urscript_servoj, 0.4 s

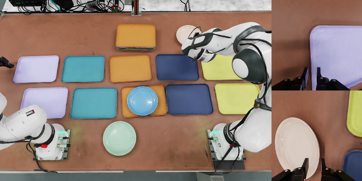R joints 35 28 -14 -129 45 185 64, 626 -395 69, 50 0 -87, -87 -7 -49, 30. L joints 33 39 14 -96 -28 112 61, 464 889 51, 1 -44 -90, 0 -90 44, 21. Camera -102 10 1043, 36 1 -93, 0 -100 -1
servoj([0.6036, 0.4892, -0.2527, -2.2592, 0.7777, 3.2372, 1.1206]) # right
rq_move(170) # right
servoj([0.5720, 0.6722, 0.2401, -1.6784, -0.4927, 1.9462, 1.0621]) # left
rq_move(194) # left

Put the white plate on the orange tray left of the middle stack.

servoj([0.6106, 0.4753, -0.2614, -2.2671, 0.8170, 3.2146, 1.1305]) # right
rq_move(169) # right
servoj([0.4411, 0.5239, 0.2093, -1.8767, -0.5049, 2.0428, 0.9404]) # left
rq_move(192) # left
